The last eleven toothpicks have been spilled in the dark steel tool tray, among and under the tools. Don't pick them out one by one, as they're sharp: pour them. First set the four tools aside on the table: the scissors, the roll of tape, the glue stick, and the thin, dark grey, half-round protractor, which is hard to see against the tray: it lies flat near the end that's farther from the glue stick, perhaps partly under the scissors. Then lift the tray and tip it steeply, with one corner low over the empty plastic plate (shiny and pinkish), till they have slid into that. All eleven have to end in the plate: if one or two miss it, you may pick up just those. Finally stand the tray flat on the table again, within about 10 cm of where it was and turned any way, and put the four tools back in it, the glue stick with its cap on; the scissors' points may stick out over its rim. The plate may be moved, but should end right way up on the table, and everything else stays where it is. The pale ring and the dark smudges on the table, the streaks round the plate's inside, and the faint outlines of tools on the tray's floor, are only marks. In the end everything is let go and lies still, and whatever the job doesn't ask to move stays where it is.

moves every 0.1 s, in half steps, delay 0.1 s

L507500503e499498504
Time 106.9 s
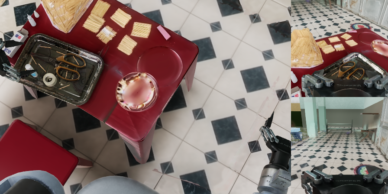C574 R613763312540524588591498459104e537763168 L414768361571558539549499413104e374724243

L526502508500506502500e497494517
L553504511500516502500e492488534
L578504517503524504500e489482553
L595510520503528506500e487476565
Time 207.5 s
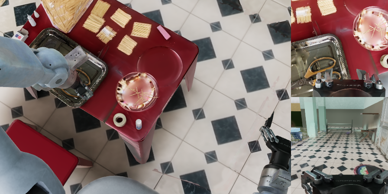C574 R613763312540524588591498459104e537763168 L456786339515598513563500422061e407633309

L559502443500512498500
L540500463500508498500
L538502461500508498500
L547504455500510500500
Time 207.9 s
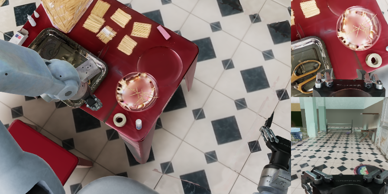C574 R613763312540524588591498459104e537763168 L464787331516598512558500419061e409634312

L555506444500510498500
L540502461500508498500
L531502466498506500500
L530502473500506500500
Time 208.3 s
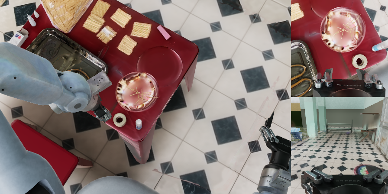C574 R613763312540524588591498459104e537763168 L472788323517598511554500416061e413636315

L529502471500508500500
L524502476
L521500482
L518500485500504498500
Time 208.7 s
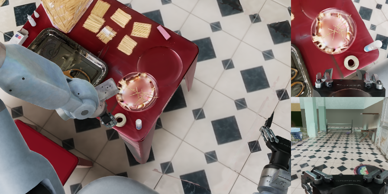C574 R613763312540524588591498459104e537763168 L476788318517598510551500414061e416638318

L516500487
L514500489
L514500489502502500500
L514500489502504500500
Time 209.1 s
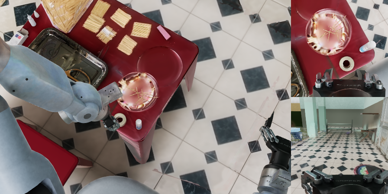C574 R613763312540524588591498459104e537763168 L478789316517598510550500413061e418639319

L513498492
L508498497
L504498499
hold
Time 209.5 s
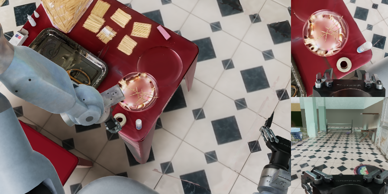C574 R613763312540524588591498459104e537763168 L480789314517598510549500413061e419639320

L504498501
L504498501
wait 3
L505516503
L507530505
L505534505
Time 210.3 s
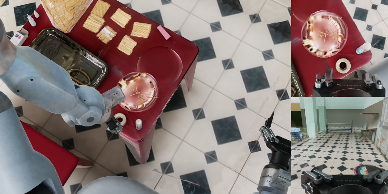C574 R613763312540524588591498459104e537763168 L481790314518598510549500413061e421641321

L505528505
L505522505
L503518506
L503516506
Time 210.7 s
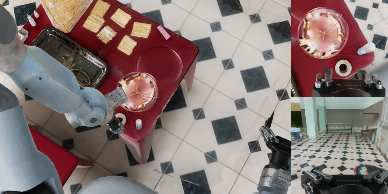C574 R613763312540524588591498459104e537763168 L482796315518598510549500413061e424645325

L503514506
L503514506
L503514506
L501508504500500498469
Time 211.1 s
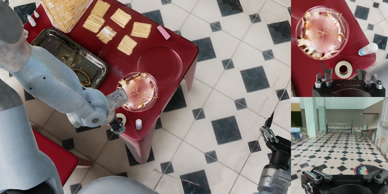C574 R613763312540524588591498459104e537763168 L482798315517598510549500413061e426647326

L501504504500500498469
L498502502500500500478
L499500504500500500488
L499500504500500500488
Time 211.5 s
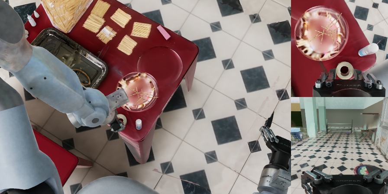C574 R613763312540524588591498459104e537763168 L483799315518598510548500412043e426648327

L499502504500500500488
L498502502
hold
L498500502
L498500502
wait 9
L493462507
L488424514
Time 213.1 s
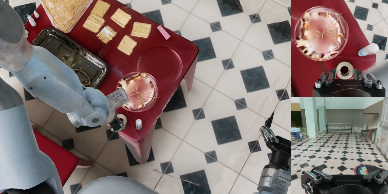C574 R613763312540524588591498459104e537763168 L482798316518598509548500412043e425647326

L481434534
L468466550
L457488554
L457492556
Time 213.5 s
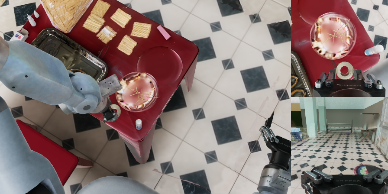C574 R613763312540524588591498459104e537763168 L477789323518598509547499412043e417638318

L455496558
L454496563
L471496542
L470498540
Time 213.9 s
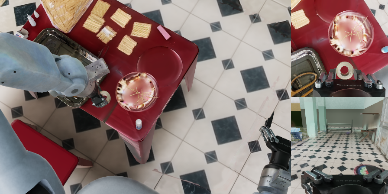C574 R613763312540524588591498459104e537763168 L469788334518598509548500412043e412636315

L463498545
L452498563
L471498542
L470500540
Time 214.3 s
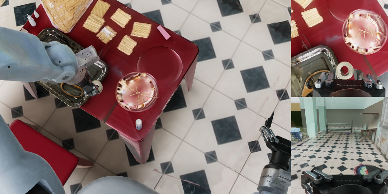C574 R613763312540524588591498459104e537763168 L462788343518598509548500412043e411635313

L465500545
L452500563
L471498544
L471500542
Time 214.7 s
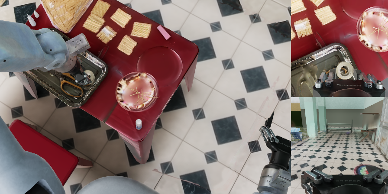C574 R613763312540524588591498459104e537763168 L454788353518598510548500412043e410636313

L465502545
L451504559
L470502538
L470504540
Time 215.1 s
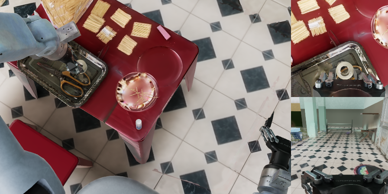C574 R613763312540524588591498459104e537763168 L448788361518598510548500412043e409638314

L467508542
L462508551
L478504534
L491516518
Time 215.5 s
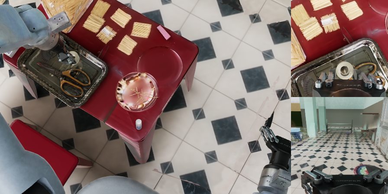C574 R613763312540524588591498459104e537763168 L441789369518598509548500412043e409641316

L499528508
L500530502
L500524502
L503520504
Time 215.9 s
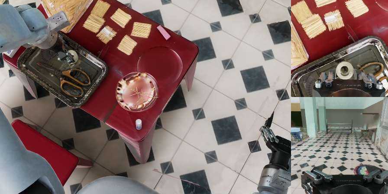C574 R613763312540524588591498459104e537763168 L439793371518598509548500412043e409644318

L502516502
L502514502
L502514502
L502516502
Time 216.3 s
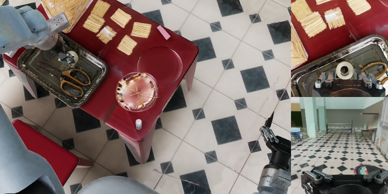C574 R613763312540524588591498459104e537763168 L439797372518598509548500412043e410647319

L504512501
L504506499
L504502497
L504502497
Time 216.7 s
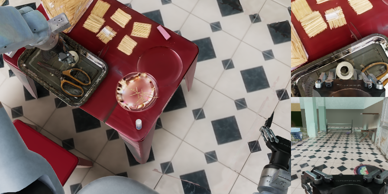C574 R613763312540524588591498459104e537763168 L439798372518598510548500412043e410648320

L504504497
L503504495
L501502496
L501502496
L501502496
L501502496
L501502496
L501502496
L501502496
L501502496
L501502496500500500518
L501502496500500500518
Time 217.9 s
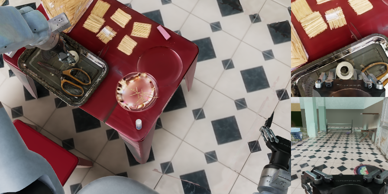C574 R613763312540524588591498459104e537763168 L439798373518598510548500412044e410648320

L501502496498500500514
L500498502500500500505
hold
L503498504
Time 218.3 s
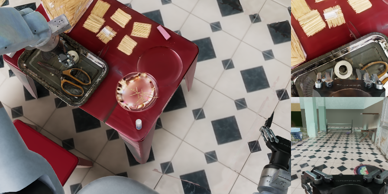C574 R613763312540524588591498459104e537763168 L439799372518598509548500412060e410648320

hold
L504458497
L507420495
L527426479
L540454459
L538476451
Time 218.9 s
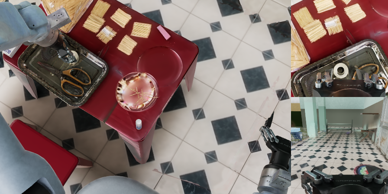C574 R613763312540524588591498459104e537763168 L442787370518598511548501412060e409640315

L540482450498500500492
L544484448498500502492
L547486443498502500494
L551484442498502500494
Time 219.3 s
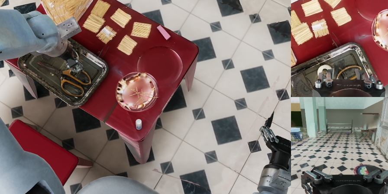C574 R613763312540524588591498459104e537763168 L450784360517598510549500413053e410634312

L553484442498500500495
L553484444
L551486444
L553486442
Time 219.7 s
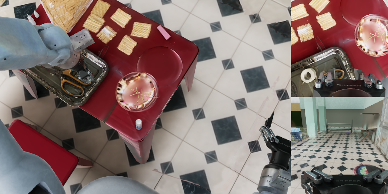C574 R613763312540524588591498459104e537763168 L460781349517598509549500413048e411631310

L553486442
L551488442498504502494
L551490442498502502494
L551492442498502500495
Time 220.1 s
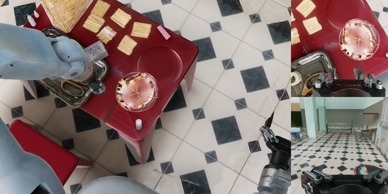C574 R613763312540524588591498459104e537763168 L470778339516598509549500413045e414628310

L548496437e536488510
L550498439e543490513
L549500441
L549502441
